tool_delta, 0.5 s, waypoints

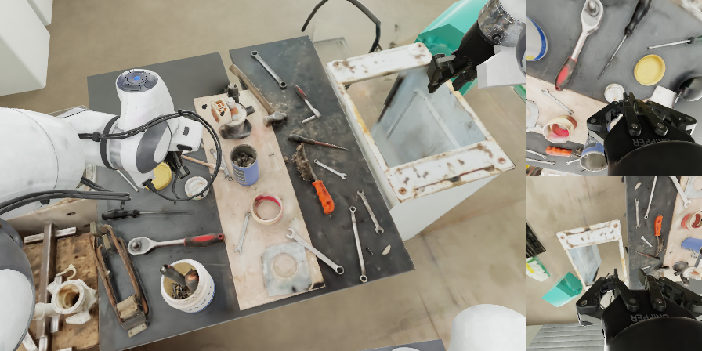R 376 508 473, -1 99 17, -99 1 -12, 49. L -226 758 404, -2 100 0, -61 -1 79, 9. Camera 843, 0 89 46, 100 0 0

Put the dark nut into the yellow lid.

R500500500500499499499 L523560533502498501491
